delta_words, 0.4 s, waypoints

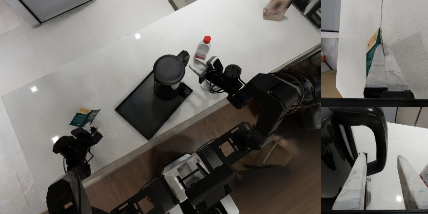R 154 755 378, -72 21 66, 67 1 74, 40. L -325 834 115, -3 58 81, 48 72 -50, 1. Camera 955, 0 97 23, 100 0 0

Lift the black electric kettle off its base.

R left 34 down 9 away 33 tipaway 0 open 1 L right 0 tipaway 0 close 1
